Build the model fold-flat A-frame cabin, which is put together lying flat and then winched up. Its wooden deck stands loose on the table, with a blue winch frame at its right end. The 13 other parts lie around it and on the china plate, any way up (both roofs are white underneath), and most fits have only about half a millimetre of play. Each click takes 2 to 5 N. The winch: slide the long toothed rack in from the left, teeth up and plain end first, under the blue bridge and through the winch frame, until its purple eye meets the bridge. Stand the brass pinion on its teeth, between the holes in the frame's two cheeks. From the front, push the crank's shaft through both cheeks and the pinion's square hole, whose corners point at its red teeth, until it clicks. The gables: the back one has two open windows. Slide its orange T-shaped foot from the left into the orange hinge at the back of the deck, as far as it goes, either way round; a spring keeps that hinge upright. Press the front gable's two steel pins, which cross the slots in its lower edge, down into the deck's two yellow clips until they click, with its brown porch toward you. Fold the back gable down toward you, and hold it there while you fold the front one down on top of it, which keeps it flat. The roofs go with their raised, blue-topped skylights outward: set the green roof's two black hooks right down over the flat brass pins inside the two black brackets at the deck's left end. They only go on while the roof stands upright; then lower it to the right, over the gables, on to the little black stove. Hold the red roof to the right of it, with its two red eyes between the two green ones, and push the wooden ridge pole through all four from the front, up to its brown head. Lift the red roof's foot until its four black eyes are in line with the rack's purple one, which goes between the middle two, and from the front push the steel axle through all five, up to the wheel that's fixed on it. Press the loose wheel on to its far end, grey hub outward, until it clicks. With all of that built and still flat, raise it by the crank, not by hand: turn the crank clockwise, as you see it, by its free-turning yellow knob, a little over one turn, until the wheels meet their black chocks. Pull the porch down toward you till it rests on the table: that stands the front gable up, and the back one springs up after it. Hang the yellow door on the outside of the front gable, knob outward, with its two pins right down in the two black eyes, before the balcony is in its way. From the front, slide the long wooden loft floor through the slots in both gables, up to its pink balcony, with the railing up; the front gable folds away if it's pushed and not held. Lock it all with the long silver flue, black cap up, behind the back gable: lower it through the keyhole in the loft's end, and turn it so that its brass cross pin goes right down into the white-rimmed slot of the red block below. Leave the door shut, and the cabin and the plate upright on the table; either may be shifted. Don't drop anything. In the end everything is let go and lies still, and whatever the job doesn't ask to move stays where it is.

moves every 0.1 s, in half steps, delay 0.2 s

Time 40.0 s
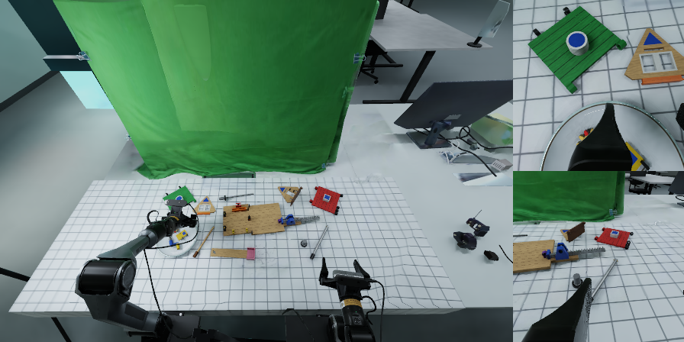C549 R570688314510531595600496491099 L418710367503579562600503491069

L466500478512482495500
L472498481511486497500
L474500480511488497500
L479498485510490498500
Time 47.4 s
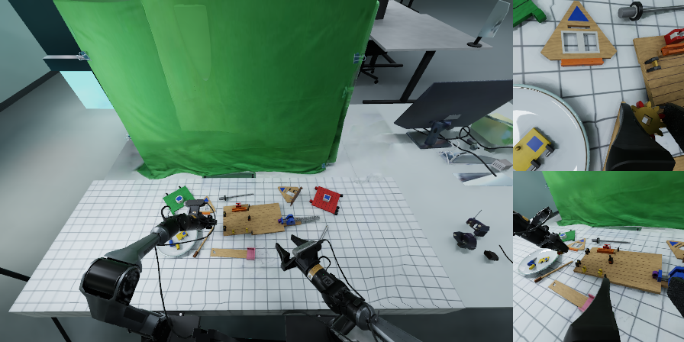C549 R521682328445528578583519552063 L447708361528585544596476486038

R437502495501484507500 L566482469489518487490
R428510487501482507500 L570478464489522487490
R416512484501478507500 L585474458487526486490
R442506490501486507500 L565480466488520489490
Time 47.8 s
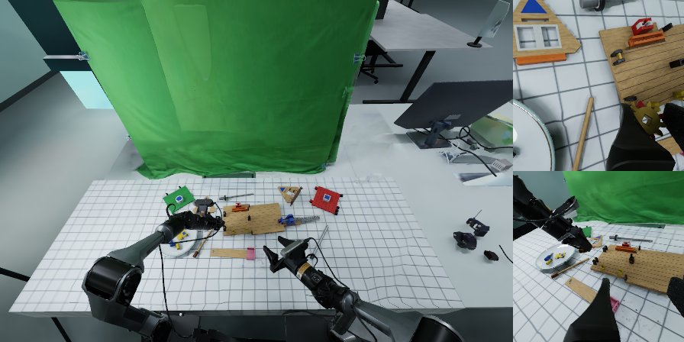C549 R510684328436528572577521560063 L458705357537585537593469478038

R468498497502494505500 L563478461489520487490
R487494500 L568474456489522487490
R493494501 L580468449488528485490
R495494502 L561474460490522488490
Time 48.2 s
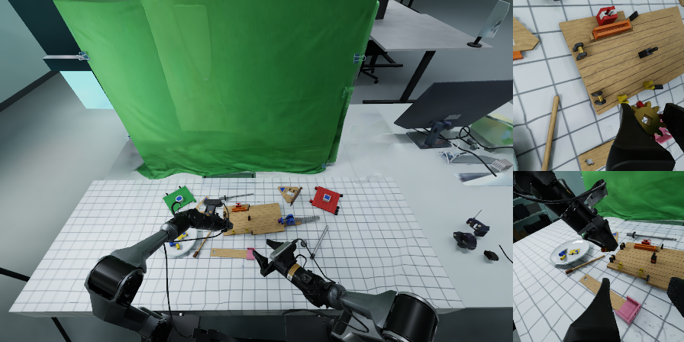C549 R501687326430527566572523566063 L468702353546584529588463470038

R495494502 L559472456489522487490
R496496503 L562468449489524486490
L568464443488526485490
L556470452490522488490
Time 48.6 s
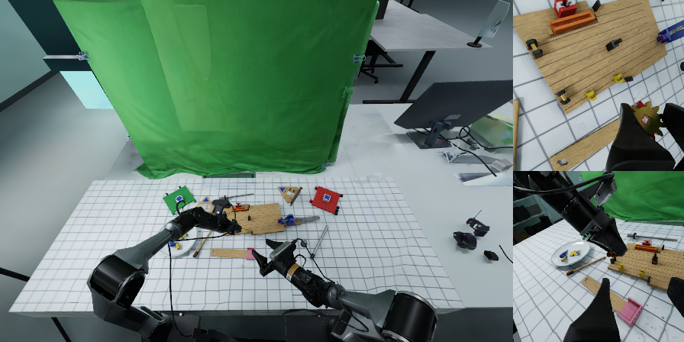C549 R501686326430526567572524566063 L478697348554582520582456462038

L547472457490520488490
L540476458492518489490
L536476460492518489490
L533478463493516492490
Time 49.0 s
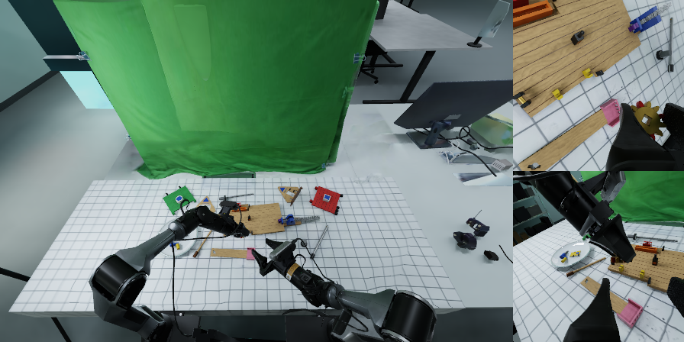C549 R501686326430526567571524566063 L486693342560579511575450456038

L529478465495514493490
L525482470494512495490
L524484472494512495490
L523484473495512493490
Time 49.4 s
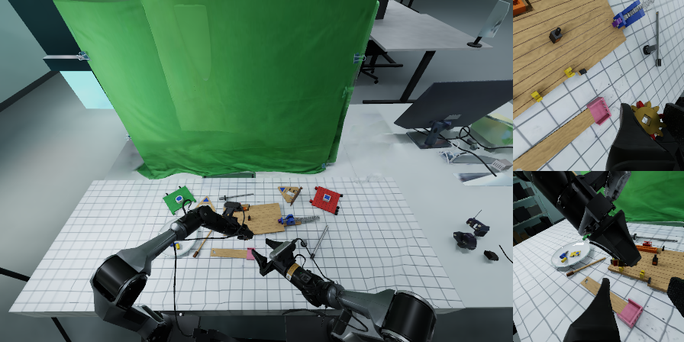C549 R501686326430526567571524566063 L490691339563577507570447453038

L521484473495510493490
L521484473494510495490
L516486477496510495490
L513488480496508495490
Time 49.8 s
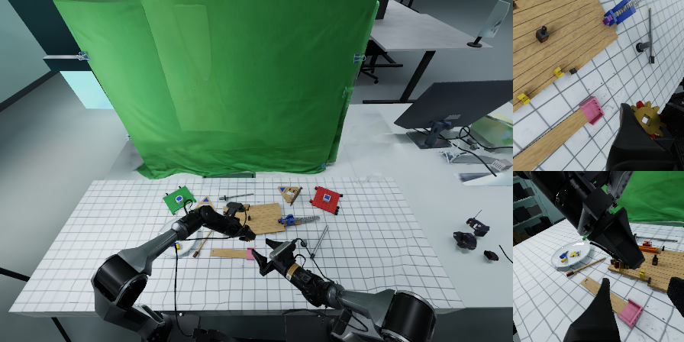C549 R501686326430526567571524566063 L492690337565576504568445451038

L509492482495506497490
L508492484496506498490
L508492484496506498490
L508492484496504498490
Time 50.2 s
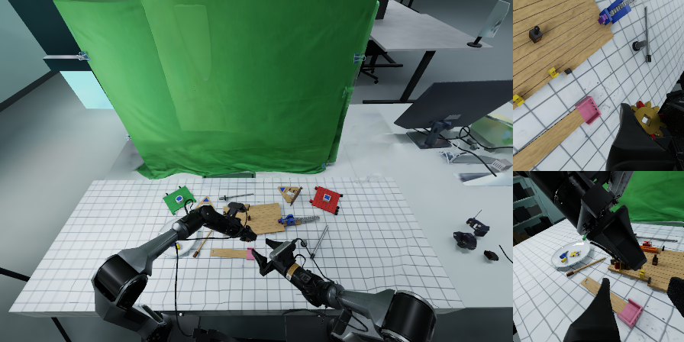C549 R501686326430526567571524566063 L493689336565576503567444451038

L505494487
L505496491
L502496496
L501496498
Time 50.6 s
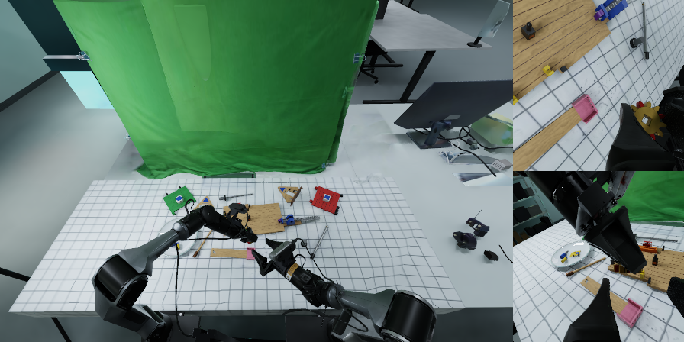C549 R501686326430526567571524566063 L494689335566576500565443450038

hold
hold
R486502511502500501488
R477504519502500501488
R472504524502500501494
